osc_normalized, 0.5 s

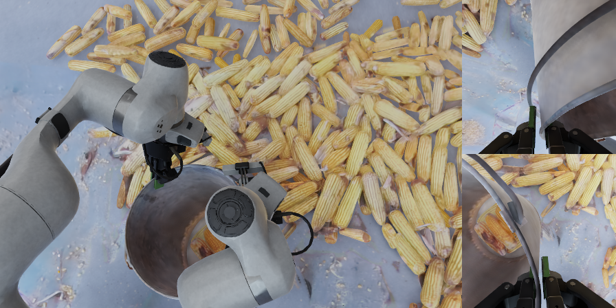R 360 -76 489, 29 -12 -95, 18 -97 17, 6. L 445 166 464, -31 15 -94, -75 -65 14, 9. Camera 75 -60 1332, 47 6 -88, 12 -99 0

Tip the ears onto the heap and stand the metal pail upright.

[0.311, 0.024, 0.172, -0.148, 0.002, 0.363, 0.99, -0.051, 0.044, 0.041, -0.137, 0.037, 0.358, 1.00]
